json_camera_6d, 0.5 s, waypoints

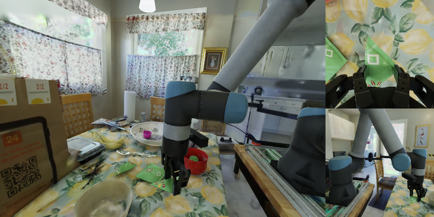R 28 226 400, -6 98 21, 40 21 -89, 48. Camera 395, 7 -98 -21
{"arm": {"position": [0.028, 0.226, 0.400], "rotation": [0.914, -0.028, 0.406, 0.402, 0.215, -0.890], "gripper": 0.048}}

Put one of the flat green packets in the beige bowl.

{"arm": {"position": [-0.149, 0.220, 0.353], "rotation": [0.773, -0.082, 0.629, 0.631, 0.202, -0.749], "gripper": 0.036}}
